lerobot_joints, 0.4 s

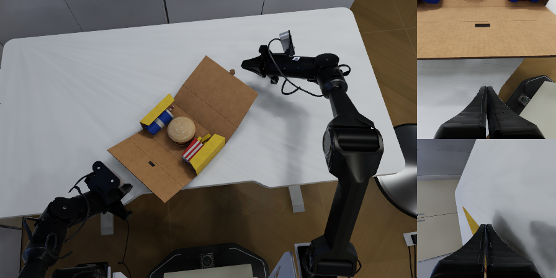R joints -7 132 -101 77 63 -21, 542 -162 94, 41 81 -41, -17 -37 -91, 0. L joints 0 63 -22 -51 37 82, 213 190 51, 41 -41 -82, -71 -70 0, 0. Camera 31 -22 854, 36 -2 -93, -7 -100 -1
{"right_j1.pos": -7.3, "right_j2.pos": 132.1, "right_j3.pos": -100.6, "right_j4.pos": 77.3, "right_j5.pos": 62.9, "right_j6.pos": -21.0, "right_grip.pos": 0, "left_j1.pos": -0.3, "left_j2.pos": 63.2, "left_j3.pos": -21.9, "left_j4.pos": -50.6, "left_j5.pos": 37.0, "left_j6.pos": 81.8, "left_grip.pos": 0}

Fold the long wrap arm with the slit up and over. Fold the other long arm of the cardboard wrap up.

{"right_j1.pos": -6.1, "right_j2.pos": 133.2, "right_j3.pos": -94.3, "right_j4.pos": 81.9, "right_j5.pos": 60.7, "right_j6.pos": -28.3, "right_grip.pos": 0, "left_j1.pos": -8.3, "left_j2.pos": 69.0, "left_j3.pos": -24.9, "left_j4.pos": -51.5, "left_j5.pos": 30.7, "left_j6.pos": 77.5, "left_grip.pos": 0}
